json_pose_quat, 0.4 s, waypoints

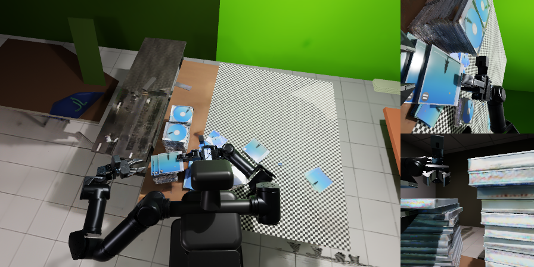R 343 154 166, -12 99 -1, 1 -1 -100, 28. L 285 358 219, 37 -83 -41, -91 -41 0, 39. Camera -170 34 1365, 49 0 -87, -2 -100 -1
{"right": {"position": [0.343, 0.154, 0.166], "rotation": [0.702, -0.709, -0.046, 0.041], "gripper": 0.028}, "left": {"position": [0.285, 0.358, 0.219], "rotation": [0.295, 0.703, -0.459, 0.457], "gripper": 0.039}}

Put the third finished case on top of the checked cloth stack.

{"right": {"position": [0.333, 0.168, 0.167], "rotation": [0.704, -0.708, -0.045, 0.042], "gripper": 0.027}, "left": {"rotation": [0.295, 0.703, -0.458, 0.457], "gripper": 0.040}}
